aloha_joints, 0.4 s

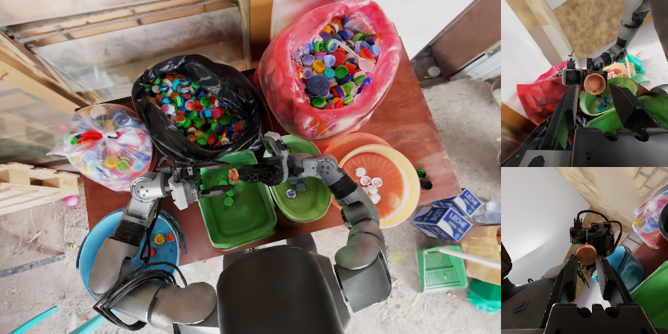R joints -35 -32 17 -2 96 49 48, 226 17 236, 4 92 39, 45 33 -83, 23. L joints -57 73 -59 -1 -65 -40 -62, 231 41 240, -14 -99 0, -89 13 -44, 44. Camera 160 7 724, 16 -4 -99, -25 -97 0
[-0.990, 1.266, -1.026, -0.009, -1.134, -0.691, -1.085, 0.54, -0.607, -0.551, 0.300, -0.042, 1.672, 0.847, 0.830, 0.29]

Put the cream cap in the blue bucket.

[-1.006, 1.247, -1.035, -0.028, -1.094, -0.670, -1.047, 0.19, -0.614, -0.541, 0.302, -0.056, 1.681, 0.850, 0.827, 0.20]
